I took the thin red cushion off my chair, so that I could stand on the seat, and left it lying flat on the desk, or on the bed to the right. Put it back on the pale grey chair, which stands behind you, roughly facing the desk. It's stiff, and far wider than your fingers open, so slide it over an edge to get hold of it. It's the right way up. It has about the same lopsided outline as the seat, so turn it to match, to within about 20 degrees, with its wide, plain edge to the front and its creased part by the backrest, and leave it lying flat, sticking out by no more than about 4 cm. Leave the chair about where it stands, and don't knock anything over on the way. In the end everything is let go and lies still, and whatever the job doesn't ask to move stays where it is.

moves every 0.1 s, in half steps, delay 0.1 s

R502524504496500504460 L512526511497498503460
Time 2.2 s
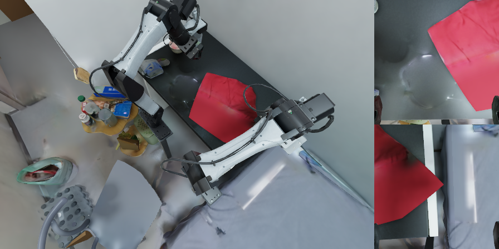C567 R572643302534590526561500421098 L499638392535588531564502423098

R503550508492500509460 L525550521494496506460
R503560514492500512460 L530562526492494506460
R505564515492500512460 L533568526492492506460
R506566517492502512460 L532568527492492506460
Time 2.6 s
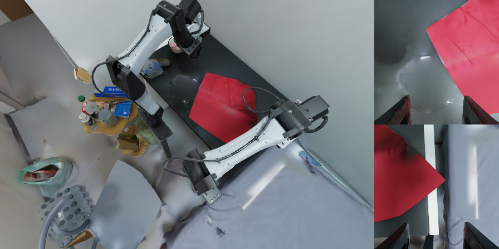C567 R572651303529593523562500422037 L502646395533590529564501423038

R505562515490504510473 L532564525493492507472
R505564515489504512489 L530566526493492507489
R506566514489506512500 L533568526493490507500
R505564513490506510500 L530566526492490506500
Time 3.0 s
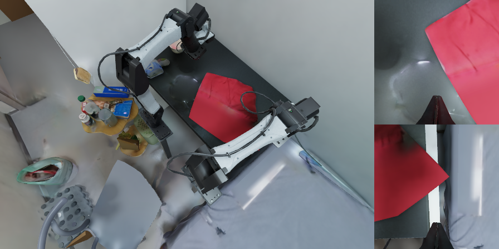C567 R573662306522596518563500422000 L508658400529592526566500425000

R505566513492506512500 L532568527492490506500
R503566514492504512500 L532568527492490506500
R503564514489504512500 L532566525493492507500
R503566514489504512500 L533568523493492507500
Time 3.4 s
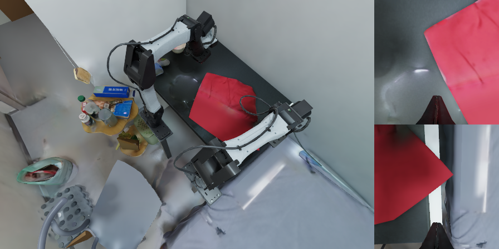C567 R574673308516598512563500422000 L513669405525594523569500427000

R505566515489504512500 L536570526493492507500
R505564513489504512500 L532566525493490507500
R503566514489504512500 L533568526493490507500
R503568514490504510500 L536566529494490506500
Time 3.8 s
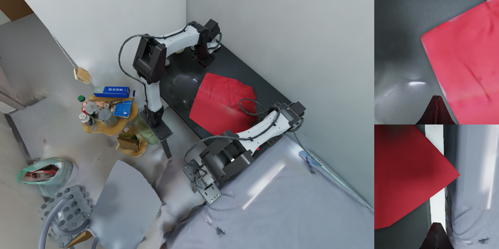C567 R574685310508599506563499422000 L518681409520596519571499429000

R503564514490504510500 L536562529494492506500
R500566511490504510500 L536560529494492506500
R499568510492504509500 L539556532497492503500
R496566507492504509500 L540548533500492500500
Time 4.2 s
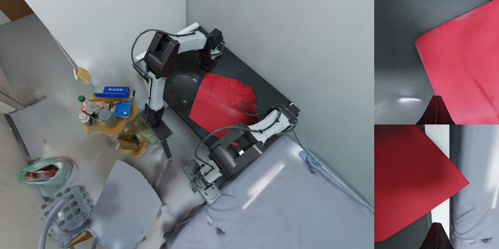C567 R575696312503600501563499422000 L521696412513598513573499432000

R494560503493504507500 L529546522500494500500
R496550502494504506500 L520538514501496501500
R494542500496504504500 L514532508501496501500
R496536502 L509534503
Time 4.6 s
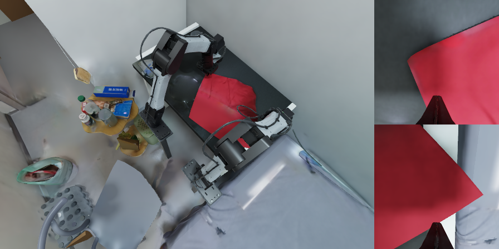C567 R574705312498600498562499422000 L524705414511599511574499433000

R496528502 L504534498497496503500
R496524502 L498534493496498504500
R496520502496502502500 L498530493496498504500
R496520502 L500526494
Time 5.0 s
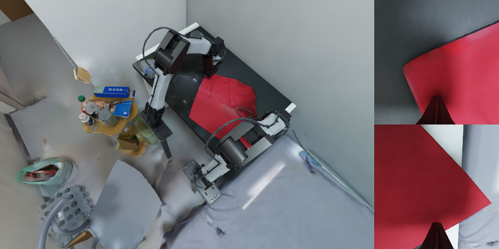C567 R574709312498600497562499421000 L524709414510599510575499433000

R497520503 L498524496
R499518501 L498526496497498503500
R497518500 L498528493
R497516500 L498526493
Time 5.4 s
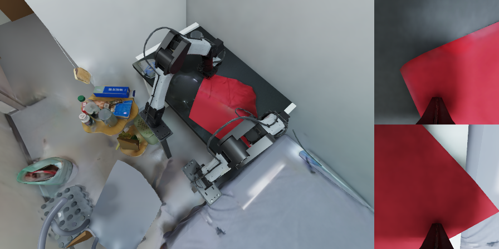C567 R574711312497600497562499422000 L524711414510599510575499433000

R497514500 L498526493496498504500
R497514500 L498526493496498504500
R497514500 L498526493
R497514500 L497526494
R497512500 L498526493
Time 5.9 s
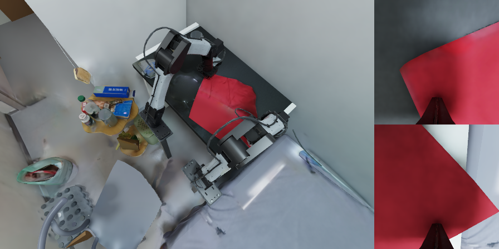C567 R574712312497600497562499421000 L524711414510599510575499433000

R497512500 L498526493
R497512500 L498526493
R497512500 L497526494496498504500
R503512506 L491526489497498506500
R510512510501502499500 L484528485496498507500
R519512515503502497500 L474528481495498509500
R527512521504502493500 L467528477493498510500
R536512529505502491500 L458530471492498512500
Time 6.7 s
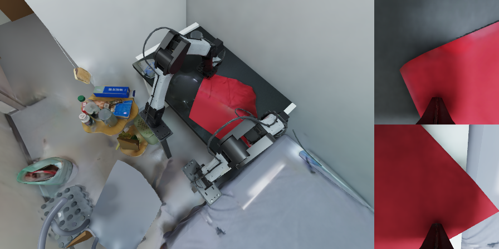C567 R574712312498600497562499421000 L524710414511599511575499433000

R545512534507502493500 L450532466490498513500
R549514541504502496500 L442532459489498514500
R546514541 L432532455488498516500
R545516546 L428530454489498514500
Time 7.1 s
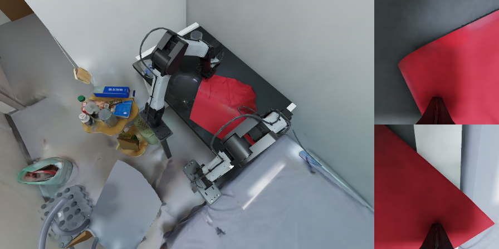C567 R580712316502600499562498421000 L521710411510599512575500434000

R542518548 L425530457489498514500
R541518550 L425530457490500513500
R538520550502502504500 L427528455490500513500
R535520550 L427528452489500512500
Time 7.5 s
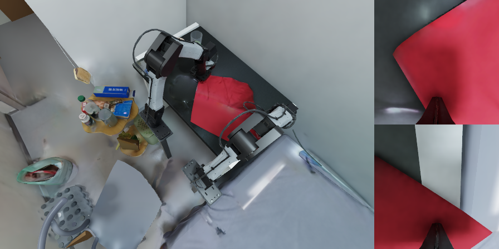C567 R587712323502600500562498421000 L513710407509599511575501434000

R532522550 L429526452489500512500
R530522553 L432526449490500510500
R528524554 L434524448490502510500
R517524541 L451522459492502509500
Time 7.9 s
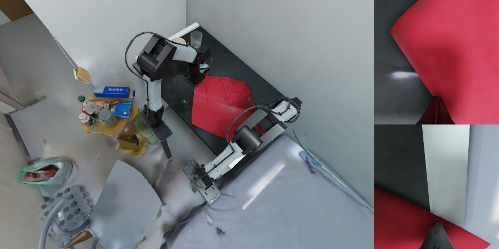C567 R594712330502600500562498421000 L505711402507599511575501434000

R514524538 L458518463492500506500
R508524535499500507500 L459518464492500506500
R508520538500500506500 L459518461492500506500
R505520532 L467518468492500506500
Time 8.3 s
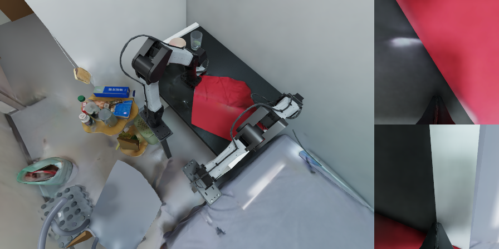C567 R597713334502600499562498421000 L501711397506599510575502434000

R504518528 L470516471492500506500
R503518525500502506500 L468516473492500506500
R504518528 L468516473493500504500
R504518528 L470516471493498504500
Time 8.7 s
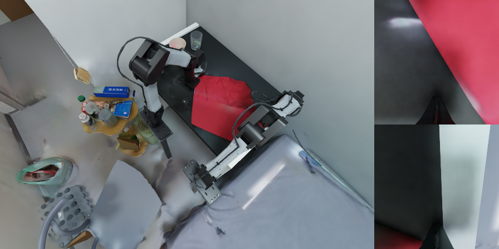C567 R599713337502600499562498421000 L498711395506599510575502434000

R504520528 L470516471492498506500
R502520527 L471516472492498506500
R499520521 L474516475493498504500
R496520516 L477516481493498504500
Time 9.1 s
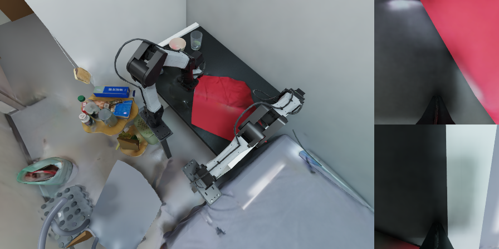C567 R600713340502600499562498421000 L496711393506599510575502434000

R495520514 L478516482493500504500
R493520513 L480516484493500504500
R493520513 L480516484493500504500
R493520513 L480516484493498507500
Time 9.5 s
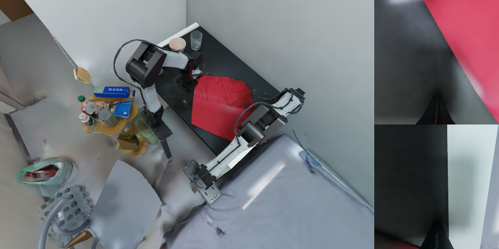C567 R600713340502600499562498421000 L496711393506599510575502433000

R493520513 L481516485493498507500
R493520513 L481516485493498504500
R493520513 L484516485493498504500
R493520513 L483516483492498506500
R493476513 L491476489492500506500
R493432513 L501436493490502507500
R503404508510504501500 L526426502493510507500
R520392511521506495500 L559428525501518499500
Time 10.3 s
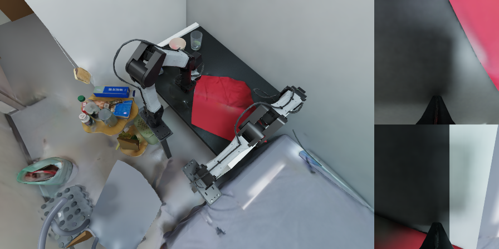C567 R598711339498600495562497421000 L492709388498600500574501433000

R516394501523508497500 L558448514500522500500
R525386485534514493500 L555472497493528507500
R532380469545518490500 L556480493489532509500
R522396471539514493500 L550484500493526504500
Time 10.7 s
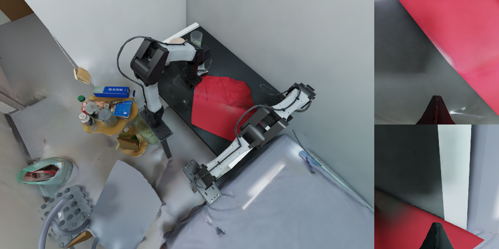C567 R600701337496600502558504418000 L500701389494600496566501425000

R513410463541514498500 L551486499493528504500
R506426459544512500500 L555484491490532507500
R497430451551514502500 L566490488489536509500
R501424441554516499500 L568496487488538510500
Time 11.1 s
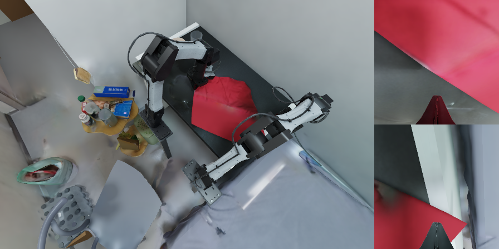C567 R604692328497598520548519414000 L506700386486599490554499416000

R496430449551514499500 L558518494492530506500
R491442463547510497500 L547534500494524500500
R489452476540506496500 L535540503496516499500
R487456488532502498500 L533530506500512497500
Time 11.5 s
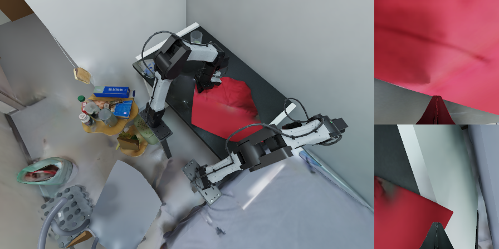C567 R605688317500592540536537414000 L512705384477596486541496409000

R491456492530500495500 L527522506501508496500
R494460489528502494500 L524516506503506494500
R495462487525502494500 L519514507501504496500
R496462490524502492500 L514514505
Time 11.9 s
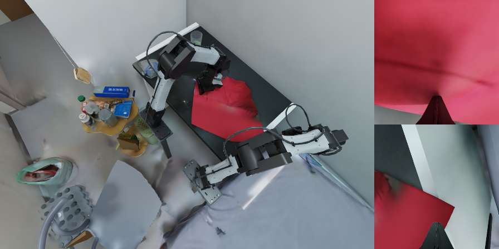C567 R604688314499587549532547417000 L514709384478597486538496408000

R496460493522500491500 L511514503
R496460493520502491500 L511514503
R496460493520502491500 L511518503
R497460494518500490500 L510518501
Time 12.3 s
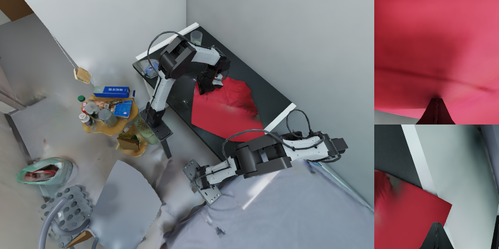C567 R603688311500584554529552420000 L515710384478597486538496408000

R499460499515500490500 L510518501
R502460504512498490500 L508518500
R502460507510498490500 L508518500
R502460507510496490500 L508518500
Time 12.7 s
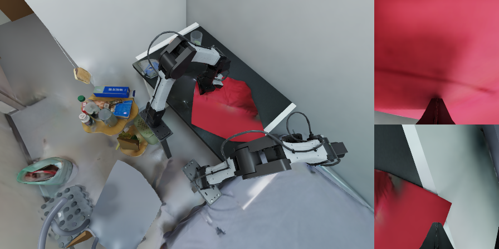C567 R603688310500582557527555421000 L515710385478597487538496408000

R502460507510498490500 L508518500
R503460506510498490500 L508518500
R502464504508498491500 L508518500
R503476503506498494500 L508518500
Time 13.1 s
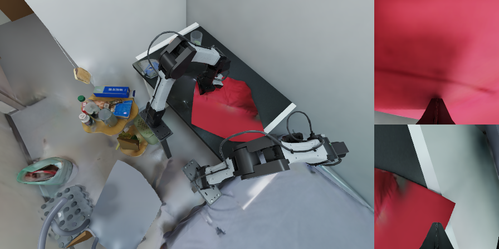C567 R602685310502581559529556422000 L515710385478597487538496408000

R501488501 L508518500
R503494500 L508518500
R504496498 L508518500
R506496500 L508518500
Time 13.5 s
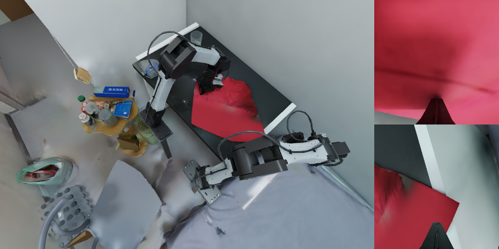C567 R602683311502580560530557424000 L515710385478597487538496408000

R504496501 L508518500
L508518500
L508518500
L508518500
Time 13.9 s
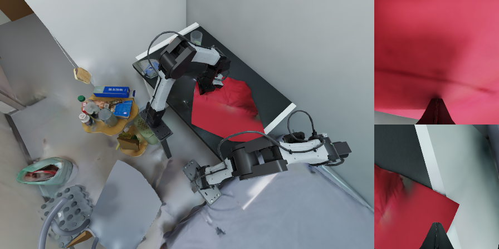C567 R603683311503579561531557424000 L515710385478597487538496408000

L508518500
R498512487504506501540 L515520495500502497500
R495522476510512504540 L522522491
R488534466514516508540 L531524485497502494500
R476538467517516514540 L539524479496502493500
R472536471519516515540 L550526470494500492500
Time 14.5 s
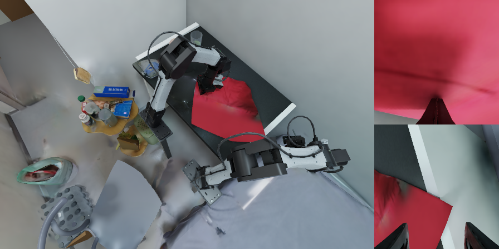C567 R604685306507577564527560425058 L515710385477597488537497407000

R471532472522518515529 L561526462494500492500
R470530474522518515514 L571528451493498490500
R468528475523518514505 L573528443493498493500
R467528477523518514500 L571530437491496495500
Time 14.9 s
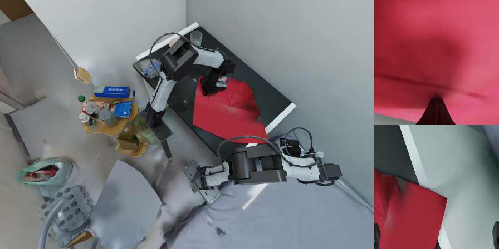C567 R601690300510571570518568429097 L521710382479597492535500406000

R464528477523518514500 L568530435490496496500
R463526478523518514500 L563532433490494499500
R461524480524518512500 L562534432489494500500
R459522483524518512500 L562534429489494500500
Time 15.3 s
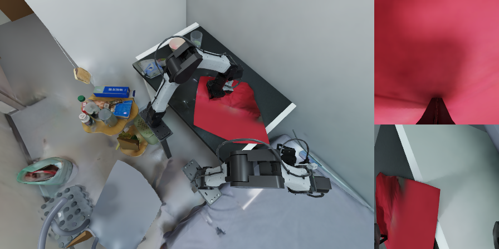C567 R598694295514564575509575434097 L529710377480598495534503406000

R457522484524518512500 L562536429489494500500
R456520486524518512500 L560536428489494500500
R454520487524518512500 L558538428489494500500
R453518488526518511500 L556538429489496503500
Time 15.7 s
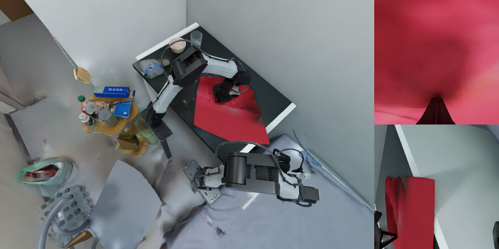C567 R594697291521557580501581442097 L537710371480598497534504406000

R453516488524516509500 L555540428489496503500
R450514491526516511500 L555540428489496503500
R452512493526516508500 L552542428490496502500
R452512496526516508500 L552542428490496504500
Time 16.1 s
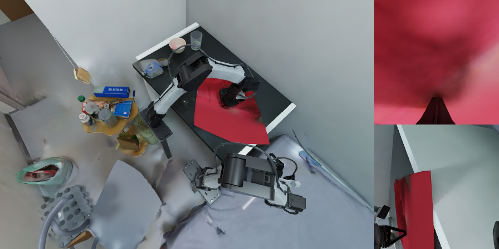C567 R588699288527549583495587451097 L544709364480598499534505406000

R450510497526516508500 L550542427490496504500
R450508500526516508500 L546544431490496504500
R455506501524514506500 L541544437490496504500
R460504504521512507500 L534544441490496504500
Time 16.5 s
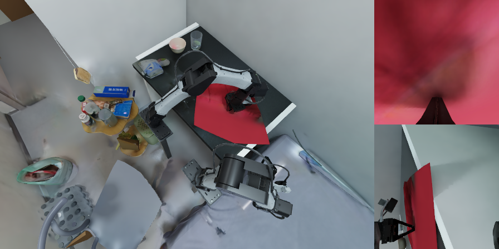C567 R583701285535540585491591460097 L552709358481598500534506406000

R469502506516508507500 L524546451490496504500
R472502506516506507500 L520546453490496504500
R475504506513506507500 L517546456490496507500
R472506506513506507500 L520546453489498506500
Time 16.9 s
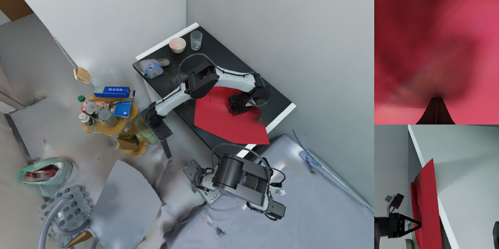C567 R580700285538535585489593466097 L555710355481598500535507407000

R470506508513506507500 L521546451490498504500
R472506506513506507500 L521546451490500504500
R472506506513506507500 L521546451490500504500
R476504508511506505500 L516546454489500506500
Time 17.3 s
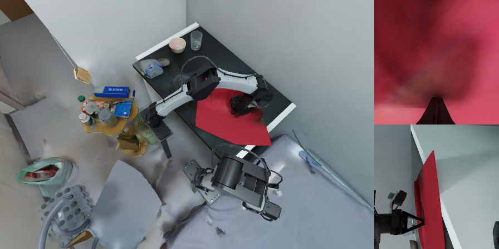C567 R578701284540532585488595470097 L557709353481598500535507407000

R480504509509504505500 L510548460489498506500
R483504509507502507500 L508546463489498506500
R483504509507502507500 L506546464489498506500
R483506509507502507500 L506546464489500506500
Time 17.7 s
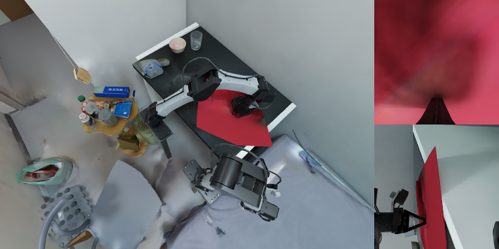C567 R577700284542531585488595471097 L558710352481598500535507407000

R483506509507502507500 L506546464489500506500
R489504506506500506500 L506546464489500506500
R494502503 L506546464489500506500
R496502502 L506546464489500506500
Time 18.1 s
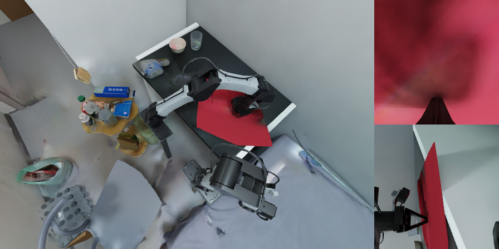C567 R576701285542530586486595474097 L558710352481598500535507407000

R497504500 L506546464489500506500
R497504500 L506546464489500506500
R497504500 L506546464489500506500
R499504501 L506546464489500506500
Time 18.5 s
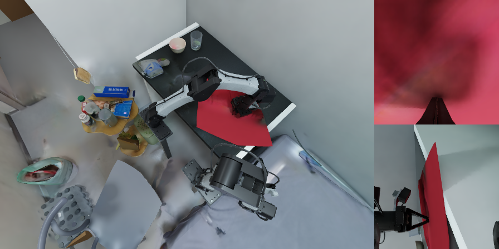C567 R576701285542529586486596474097 L558710352481598500535507407000

L506546464489500506500
L506546464489500506500
L506546464489500506500
L506546464489500506500
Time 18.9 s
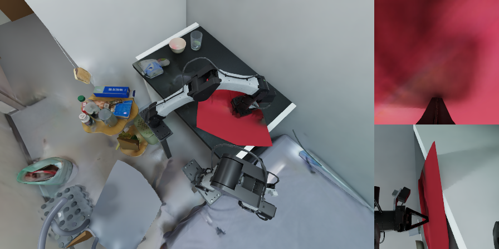C567 R575701285542529586485596474097 L558710352481598500535507407000

L506546464489500506500
L506546464489500506500
R510502510 L508496466490498504500
R522502521503498500500 L509446467489498503500
R525500532509498505500 L532416495487488485500
R521502536515500517500 L563398535488476464500
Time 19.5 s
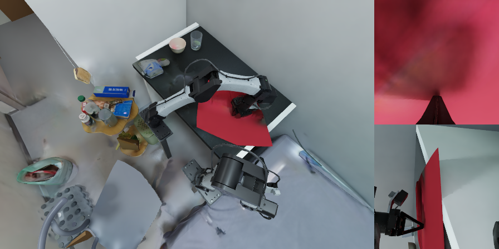C567 R579701286543528586495596471097 L557706350477597498535506406000

R519504538518502522500 L568400568487468452500
R521506539518502525500 L563398593487462449500
R522506540518502528500 L558394605489460448500
R526510539516502529500 L559376603490462441500
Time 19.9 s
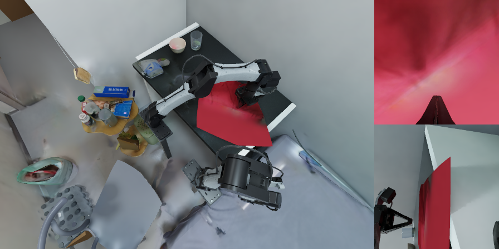C567 R584700292542523588501597474097 L565698361494599490548494413000

R536512543515502525500 L554364606493464438500
R546514547513504524500 L547358611493466438500
R558512558512504522500 L536358616494466439500
R572508566512506519500 L527360620496468441500
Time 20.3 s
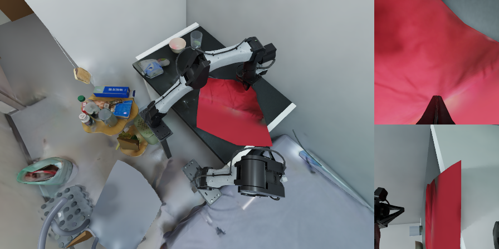C567 R588701301537518591500598481097 L572686380523597489561477424000

R574504567510508515500 L513360620499470443500
R568506565509510517500 L507356620499472443500
R557502554505512515500 L495352619503474445500
R551498545503514511500 L489352619504476443500
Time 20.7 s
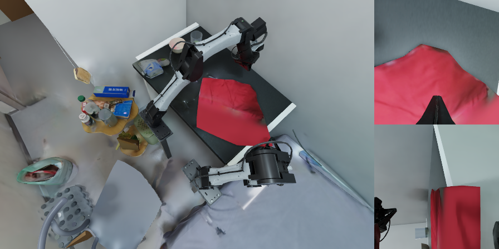C567 R596702313533516593496599485097 L573674402546588494566461436000

R540496524502514507500 L489388572503484459500
R533498509502514504500 L495410528502494472500
R527496501501512501500 L501424496502500480500
R524494501500510500500 L507430484502502483500
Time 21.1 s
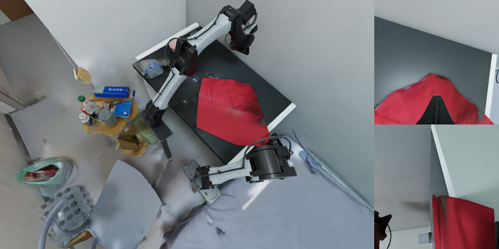C567 R599703317535516592492599486097 L571666417559581500566452443000

R523494502500508500500 L504432487504502484500
R520494502500508500500 L505432489505502486500
R517494502 L504438490507502487500
R510496501 L503454491504500490500
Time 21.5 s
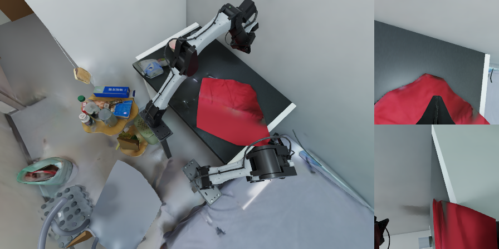C567 R601703317537516591492599486097 L571662416562579500564449443000

R507496501 L501480493
R503498500 L504502498
L501516501
L501518501
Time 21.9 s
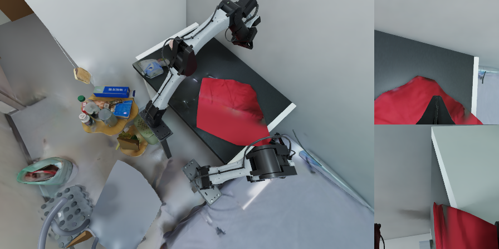C567 R602703317539517591491599486097 L571656415565576501562448441000

L501518501
L501518501
L501518501
L500518503
L500518503
L500516503
L500514503
L500514503
L500514503
L500514503
L501514501
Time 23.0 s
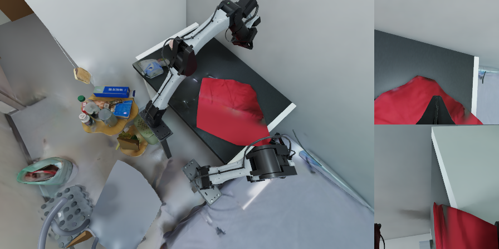C567 R602703317539517591491599486097 L572656415565576501562448442000

L501510501
L500508503
L499502501
hold
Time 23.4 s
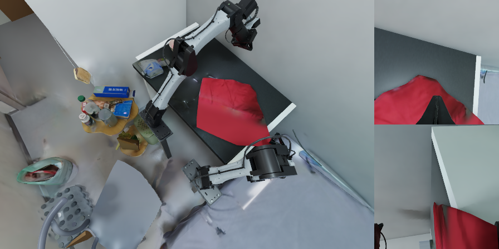C567 R602703317539517591491599486097 L572658415564577500563448442000

L499496501
L500494500
L500492500
R500496500501498499460 L491478527504496493500
